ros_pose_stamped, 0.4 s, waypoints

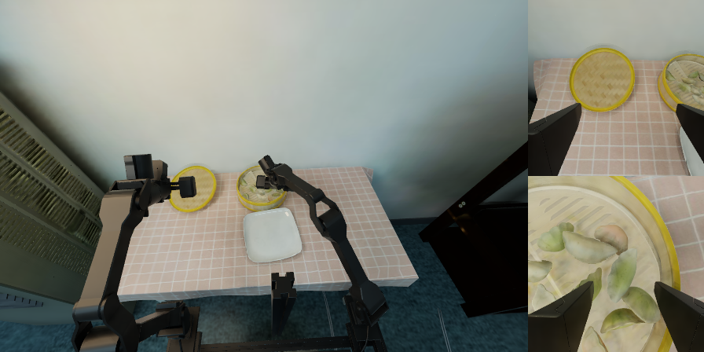R 534 -67 74, 50 -9 -86, -19 -98 -1, 53. L 349 300 345, 75 -1 -66, 0 -100 2, 85. Camera -94 16 855, 67 -2 -74, -6 -100 -3
right_pose: {position: {x: 0.5342, y: -0.0670, z: 0.0743}, orientation: {x: 0.961, y: -0.095, z: 0.260, w: 0.020}}
right_gripper: {position: 0.0530}
left_pose: {position: {x: 0.3492, y: 0.3004, z: 0.3451}, orientation: {x: 0.911, y: 0.003, z: 0.413, w: 0.007}}
left_gripper: {position: 0.0854}

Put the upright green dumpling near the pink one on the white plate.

right_pose: {position: {x: 0.5445, y: -0.0679, z: 0.0577}, orientation: {x: 0.960, y: -0.099, z: 0.262, w: 0.018}}
right_gripper: {position: 0.0396}
